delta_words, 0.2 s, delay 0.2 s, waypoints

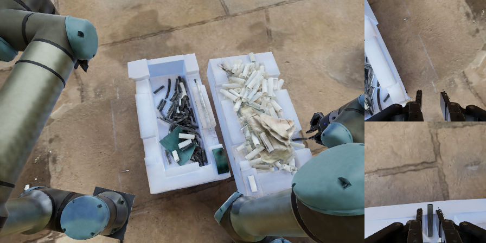R 529 839 244, 0 100 0, 10 0 -99, 22. L -339 601 414, 0 100 0, -97 0 22, 30. Camera 1056, 0 94 34, 100 0 0

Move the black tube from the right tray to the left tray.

R right 1 down 32 near 3 ccw 1 open 1 L right 0 tipaway 0 close 1
